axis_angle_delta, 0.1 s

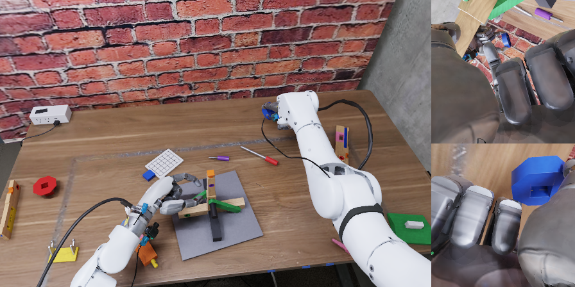R 803 -252 108, 57 54 -62, 0 76 66, 59, tips -65 -132 232, -63 -204 233, -26 -147 132, -5 -150 127, 11 -158 120. L 490 46 133, 2 -87 -50, 100 3 0, 32, tips -74 147 217, -72 188 217, -34 149 119, -14 153 120, 4 157 115. Camera 41 66 873, 64 -10 -76, -15 -99 0

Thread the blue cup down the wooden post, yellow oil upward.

right position: 0.2 -0.3 3.4; rotation: 0.75 -0.64 -0.19 9.3; gripper: 1.6; index: 0.0 0.0 0.0; middle: 0.0 0.0 0.0; ring: 0.0 0.0 0.0; little: 0.0 0.0 0.0
left position: 0.0 0.0 0.0; gripper: 3.4; index: 0.0 0.0 0.0; middle: 0.0 0.0 0.0; little: 0.0 0.0 0.0
